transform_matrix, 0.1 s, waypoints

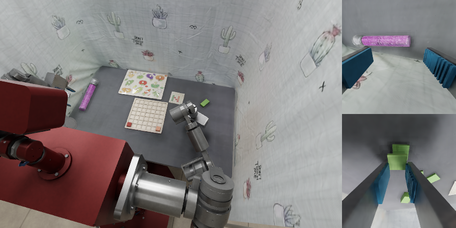R 448 -304 37, 32 -14 -94, 39 92 0, 23. L 374 395 150, 33 1 -94, -94 -3 -33, 74. Camera -36 -268 910, 49 11 -86, 22 -97 0
right matrix: -0.863 0.393 0.316 0.448 0.367 0.919 -0.140 -0.304 -0.346 -0.005 -0.938 0.037; gripper: 0.023
left matrix: 0.027 -0.943 0.331 0.374 -1.000 -0.025 0.008 0.395 0.001 -0.331 -0.944 0.150; gripper: 0.074

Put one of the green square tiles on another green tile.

right matrix: -0.865 0.391 0.315 0.447 0.364 0.920 -0.142 -0.304 -0.345 -0.009 -0.939 0.038; gripper: 0.011
left matrix: 0.027 -0.944 0.329 0.372 -1.000 -0.026 0.007 0.394 0.002 -0.329 -0.944 0.148
